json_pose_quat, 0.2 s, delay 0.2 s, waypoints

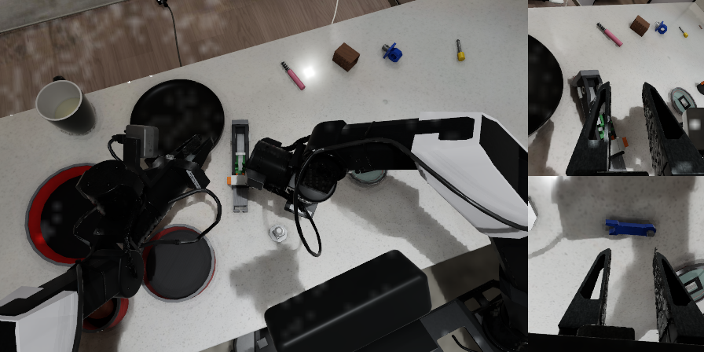R 331 -102 65, 19 -15 -97, 67 -70 24, 30. L 450 44 170, 57 -78 -27, -63 -62 46, 23. Camera 186 51 718, 29 -13 -95, -41 -91 0
{"right": {"position": [0.331, -0.102, 0.065], "rotation": [0.107, 0.920, 0.373, 0.061], "gripper": 0.030}, "left": {"position": [0.450, 0.044, 0.170], "rotation": [0.399, 0.777, -0.174, 0.455], "gripper": 0.023}}

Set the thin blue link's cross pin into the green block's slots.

{"right": {"position": [0.328, -0.098, 0.066], "rotation": [0.123, 0.854, 0.504, 0.044], "gripper": 0.031}, "left": {"position": [0.450, 0.044, 0.171], "rotation": [0.397, 0.780, -0.172, 0.452], "gripper": 0.024}}
